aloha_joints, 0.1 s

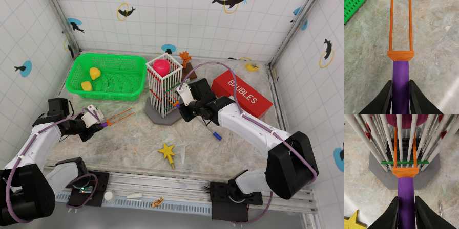R joints 37 81 55 -26 -6 -6, 293 -71 145, 45 44 -78, 69 -72 -1, 18. L joints 17 55 27 -40 32 64, 212 276 77, 47 -42 -78, -77 -63 -12, 18. Camera -156 -47 829, 52 2 -85, 8 -100 2
[0.289, 0.965, 0.467, -0.691, 0.559, 1.123, 0.18, 0.637, 1.409, 0.963, -0.458, -0.107, -0.096, 0.18]

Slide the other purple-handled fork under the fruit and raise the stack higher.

[0.364, 1.073, 0.405, -0.622, 0.596, 1.201, 0.00, 0.632, 1.370, 0.975, -0.489, -0.113, -0.098, 0.00]
